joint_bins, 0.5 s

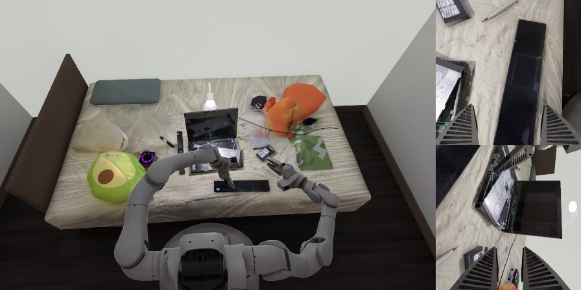R joints -53 -48 18 -70 -52 62 11, 579 -373 156, 77 55 -34, 27 20 94, 39. L joints -41 1 115 -64 -76 43 -26, 526 -154 69, 5 -35 -94, -99 -16 0, 106. Camera -137 -35 1422, 56 -3 -83, -5 -100 0

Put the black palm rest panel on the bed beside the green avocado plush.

128 128 128 128 128 128 128 84 140 104 130 163 160 110 93 230
